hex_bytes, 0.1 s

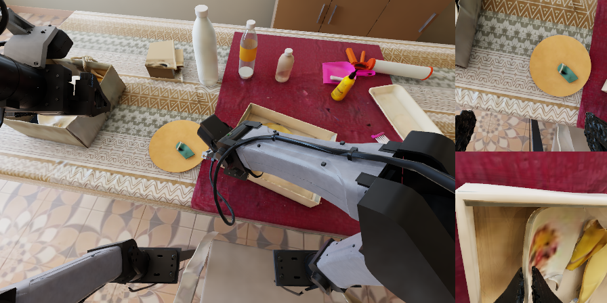R 50 517 236, 20 91 36, 31 -41 86, 9. L -274 260 232, 2 89 45, 100 -1 -2, 94. Camera 556, 0 89 46, 100 0 0

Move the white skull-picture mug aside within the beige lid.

7FE7F58177FA8057FEF80800800800800800800000
